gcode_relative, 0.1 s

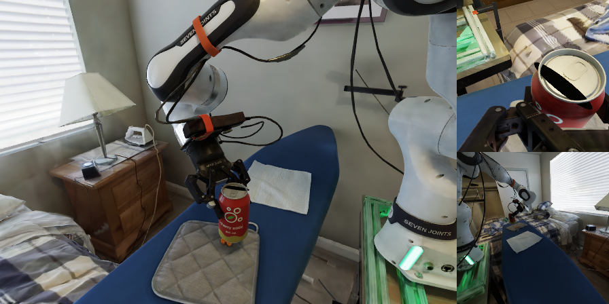R 374 252 122, -71 39 -59, 47 88 2, 65. Camera 209 596 434, 41 -80 -43, -89 -46 -1

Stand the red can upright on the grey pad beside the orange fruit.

G91 G1 X4.1 Y10.2 Z-2.6 A0.0 B0.0 C0.0 S24.4
